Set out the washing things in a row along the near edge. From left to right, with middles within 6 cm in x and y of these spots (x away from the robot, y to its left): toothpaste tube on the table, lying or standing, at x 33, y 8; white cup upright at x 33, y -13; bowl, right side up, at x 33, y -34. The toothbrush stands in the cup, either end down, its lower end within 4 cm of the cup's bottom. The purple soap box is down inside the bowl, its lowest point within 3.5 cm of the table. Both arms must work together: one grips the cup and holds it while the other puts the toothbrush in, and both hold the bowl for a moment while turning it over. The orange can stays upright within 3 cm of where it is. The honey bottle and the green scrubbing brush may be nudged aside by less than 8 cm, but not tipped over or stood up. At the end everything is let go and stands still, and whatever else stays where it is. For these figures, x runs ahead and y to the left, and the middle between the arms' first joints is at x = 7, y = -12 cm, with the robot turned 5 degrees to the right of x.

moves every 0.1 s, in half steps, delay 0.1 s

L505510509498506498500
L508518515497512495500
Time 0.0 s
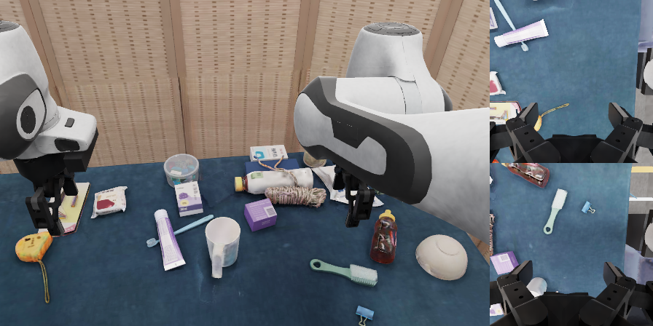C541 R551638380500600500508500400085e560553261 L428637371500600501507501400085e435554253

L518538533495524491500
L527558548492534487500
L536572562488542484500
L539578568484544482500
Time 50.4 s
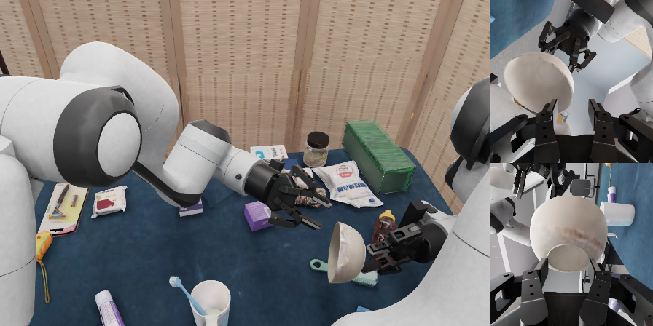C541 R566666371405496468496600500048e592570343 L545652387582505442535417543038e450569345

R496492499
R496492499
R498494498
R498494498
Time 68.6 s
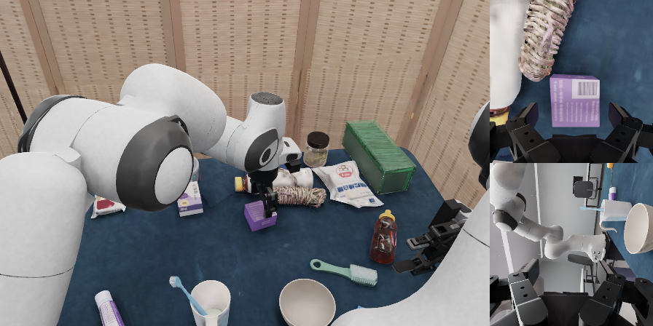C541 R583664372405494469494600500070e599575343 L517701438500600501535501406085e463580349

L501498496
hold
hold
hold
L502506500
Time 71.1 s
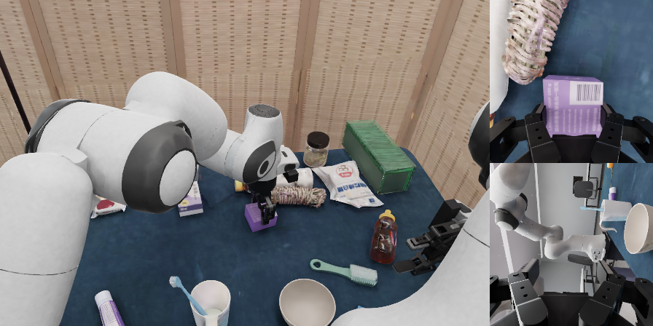C541 R583664372405494469494600500070e599575343 L517708437501600501535500406057e464582350

L516418470
L521420440
L522434414
L520452400
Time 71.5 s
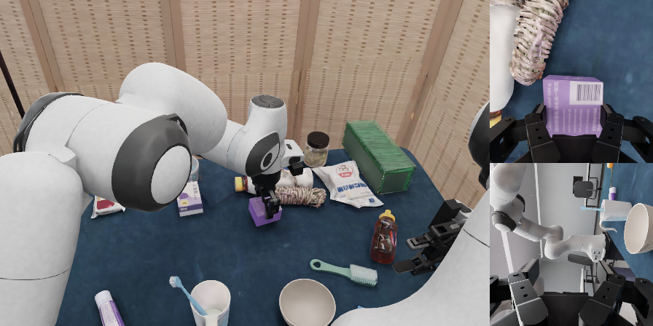C541 R583664372405494469494600500070e599575343 L520700434502600502534501406057e463577346

L519470394497496504490
L519478396497494504490
L518482402500494502490
L520484404502492502490
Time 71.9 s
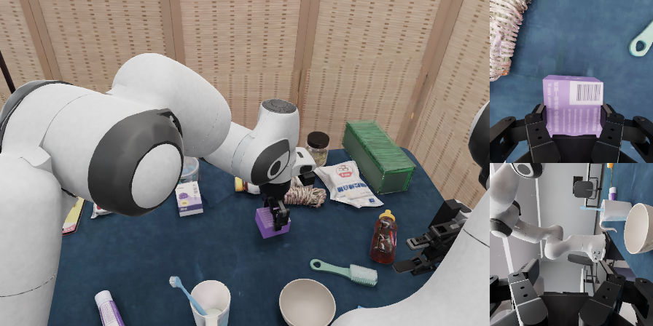C541 R583664372405494469494600500070e599575343 L524695419501600500532499405057e463570339

L522482404502492502490
L523482406502494502490
L525480407502494500490
L527480409504494501490
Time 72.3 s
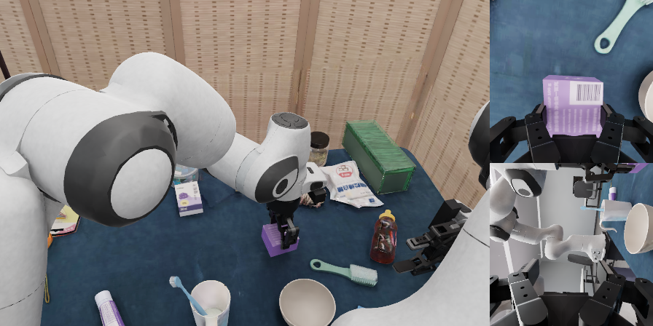C541 R583664372405494469494600500070e599575343 L528694405501600499532499405057e463564332

L527480411504492501490
L527480411504492503490
L529480411504494503490
L529480413504494501490
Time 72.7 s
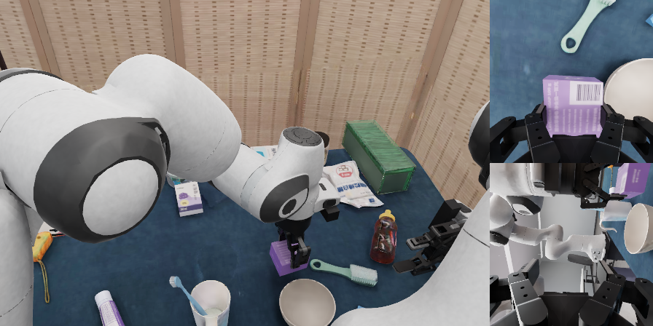C541 R583664372405494469494600500070e599575343 L532692391501600499533499405057e463560325

L528480417504494501490
L525482425504494501490
L521484436504494501490
L516486460504494501490
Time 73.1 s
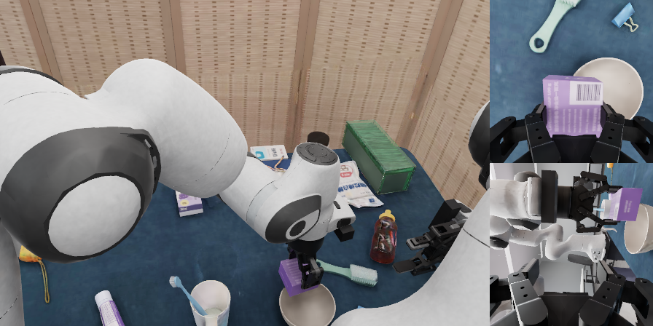C541 R583664372405494469494600500070e599575343 L536691379501600499532499405057e462557320

L512488469504494501490
L514490474504494503490
L513492480504494503490
L515492480504494501490
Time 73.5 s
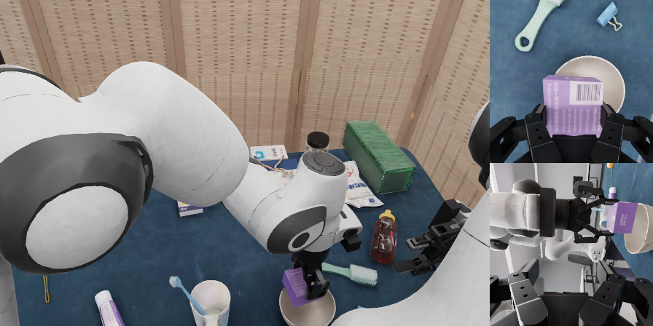C541 R583664372405494469494600500070e599575343 L538690372501600499533499405057e462556317

L513494482504494501490
L512494484504494501490
L510494487504494501490
L512496490504494501490
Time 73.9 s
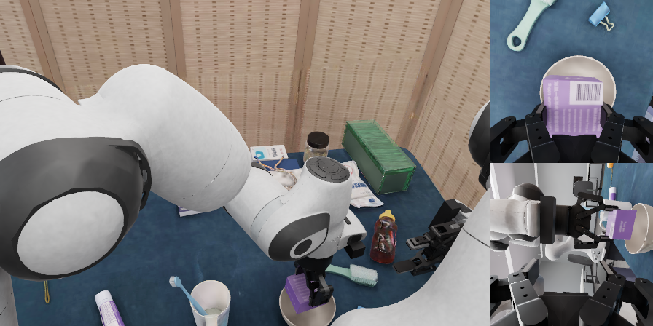C541 R583664372405494469494600500070e599575343 L539690369501600499533499406057e462555316

L511500492
L511500493
L510500497
L510502501
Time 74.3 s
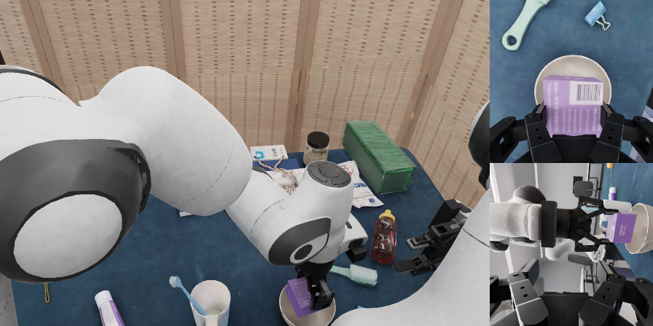C541 R583664372405494469494600500070e599575343 L539691367501600499533499406057e462555315

L510500503
L510500503
L510498503
L512498504
L511498506
L511498506
L511498506
L511498506
L511498506
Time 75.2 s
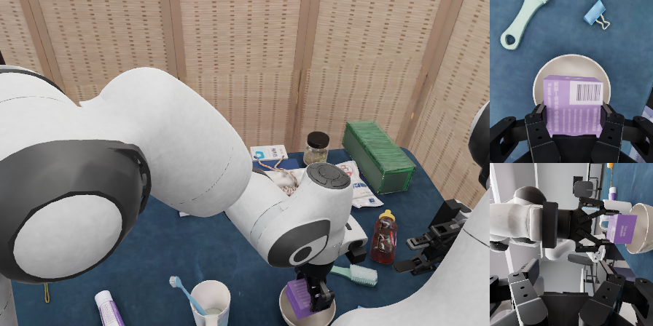C541 R583664372405494469494600500070e599575343 L539691367502600499534499406057e462555315

L509498505
L507498505
L505498507
L505498509
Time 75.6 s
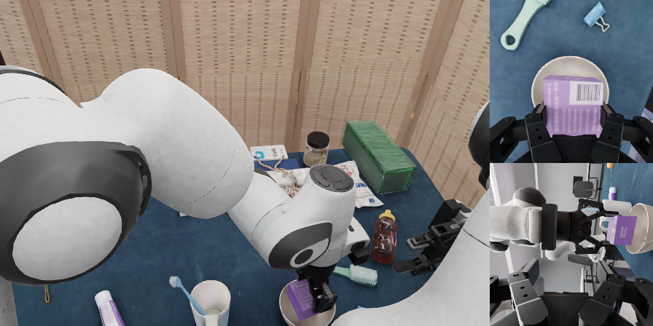C541 R583664372405494469494600500070e599575343 L540691366501600500535500406057e462555315

L505498511
L505498511
L505498511
L505498511
L503498510
L503500508
L503500505
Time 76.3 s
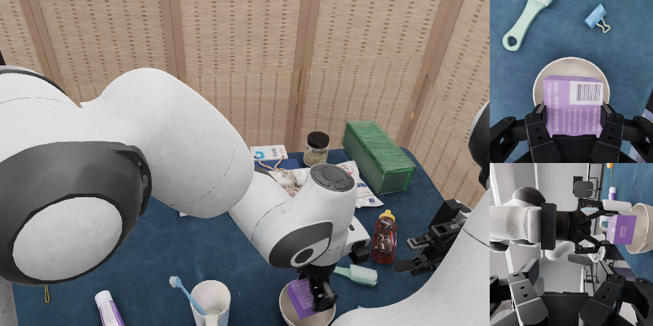C541 R583664372405494469494600500070e599575343 L540691367502600501535500406057e462555315

L502502502
hold
L503510505
L505518505
L507532507
L509546507
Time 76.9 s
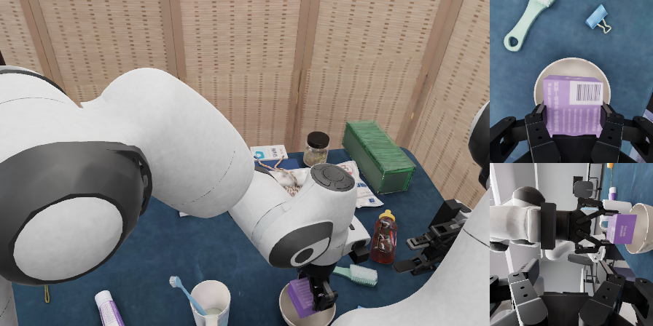C541 R583664372405494469494600500070e599575343 L540691367501600501535501406057e463556315

L509554507
L509556507
L509552507
L511546508
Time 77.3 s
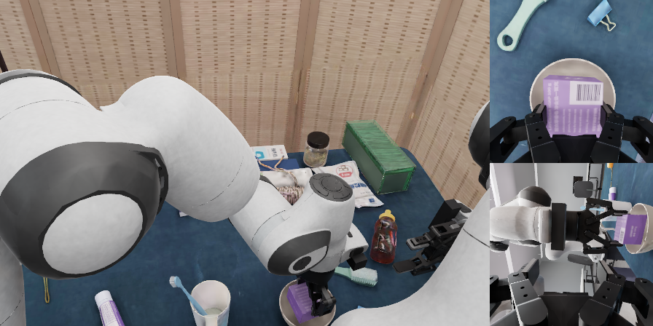C541 R583664372405494469494600500070e599575343 L540697367501600501535501406057e465558318

L511534508
L509526507
L509518507
L507512507
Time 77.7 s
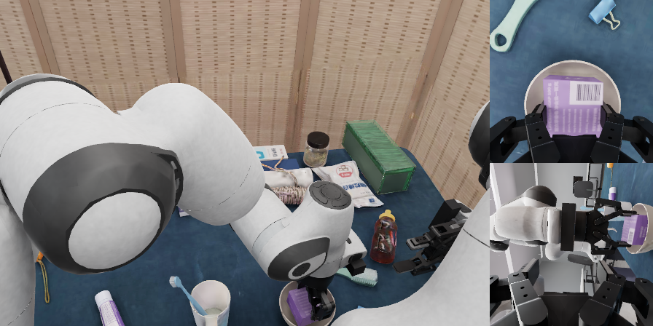C541 R583664372405494469494600500070e599575343 L541701367501600501535500406056e468560320

L507510507500500502521
L505508505500500502521
L505510505500500502521
L503510505498500502515
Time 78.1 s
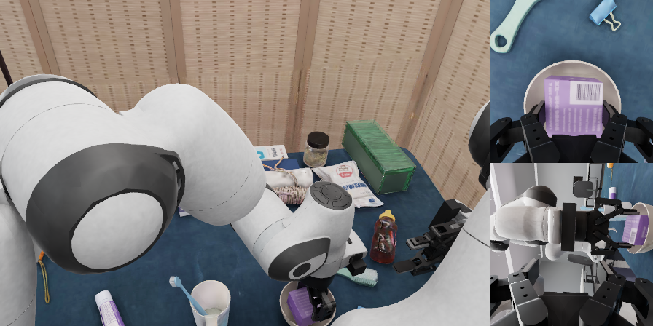C541 R583664372405494469494600500070e599575343 L541701367501600501535501406067e468560320

L501490504498500502506
L500470502
L494424501
L486384498
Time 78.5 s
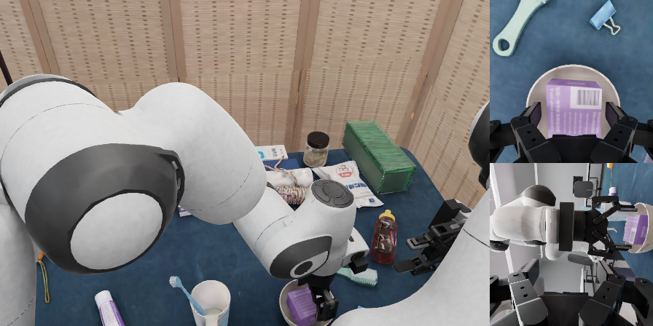C541 R583664372405494469494600500070e599575343 L542699368502600502535501406078e467559319

L474354500
L461340505
L452362507494504499500
L450390509494504499500
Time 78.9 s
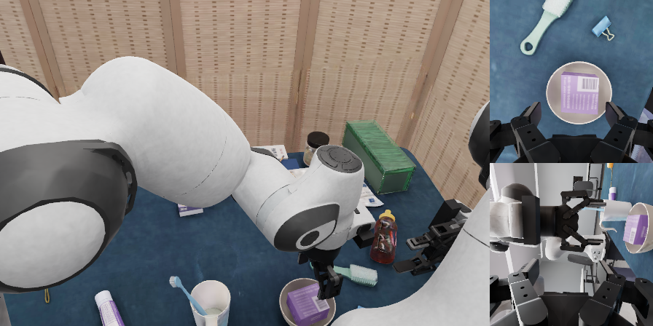C541 R583664372405494469494600500070e599575343 L541680371501600503537503407078e459553312

L462438501494504501500
L473476490492504501500
L484502482492506501500
L489510480490506501500
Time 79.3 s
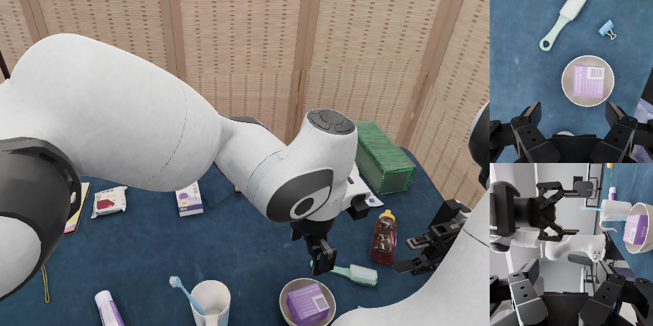C541 R583664372405494469494600500070e599575343 L537668374501600505537504407078e453550306

L489510480490506501500
L490508482492506501500
L490508482492504501500
L490508484492504501500
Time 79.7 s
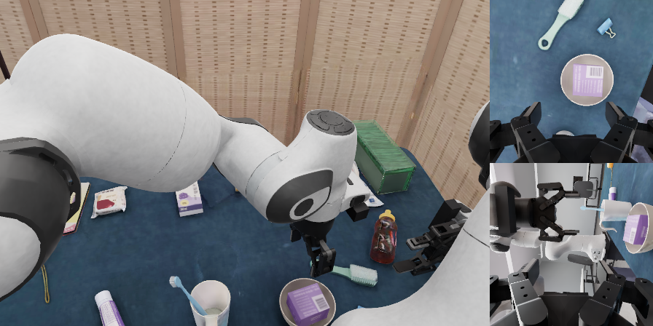C541 R583664372405494469494600500070e599575343 L536668373501600504537504407078e453550306

L490508484492504501500
L490508484492504501500
L490508484492504501500
L490508484492504501500
L492506487494504499500
L495504491
L497500495
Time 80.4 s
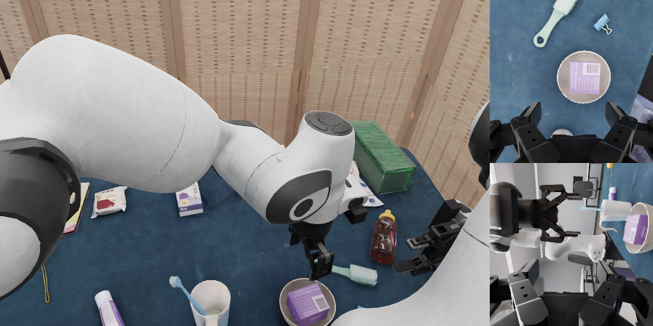C541 R583664372405494469494600500070e599575343 L535669372500600501536501407078e453550306

hold
hold
hold
hold
hold
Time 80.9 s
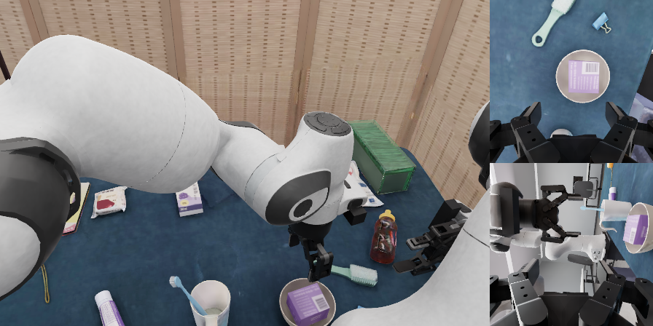C541 R583664372405494469494600500070e599575343 L535669371501600501535501406078e452550306

hold
hold
hold
hold
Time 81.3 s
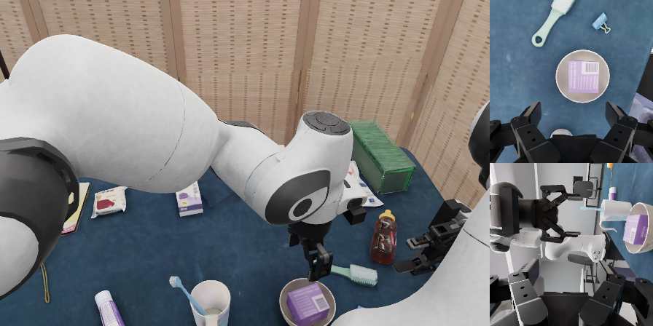C541 R583664372405494469494600500070e599575343 L535669371501600501535500406078e452549306

hold
hold
hold
hold
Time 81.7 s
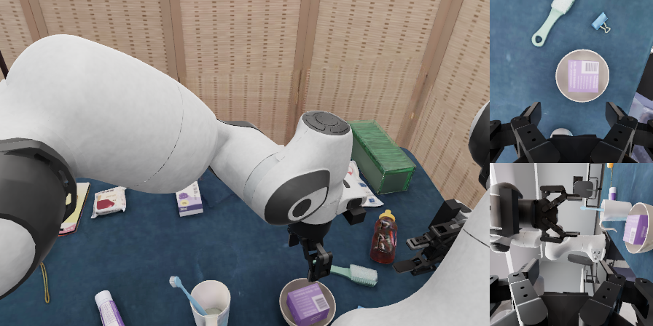C541 R583664372405494469494600500070e599575343 L535669371501600501535501406078e452549306

hold
